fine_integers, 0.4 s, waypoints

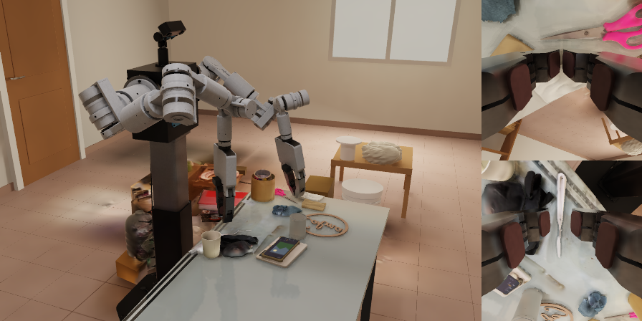R 342 -204 80, -1 0 -100, -61 79 1, 41. L 533 216 25, 17 17 -97, -71 70 0, 19. Camera 939 -1681 895, -32 88 -34, 94 34 0
34213,-20363,8007,10115,-29642,-69,4125,53341,21551,2547,-11291,26838,1344,1940

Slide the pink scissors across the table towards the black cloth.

34202,-20369,7989,10118,-29637,-63,4064,53251,21528,2081,-11302,26837,1349,2018
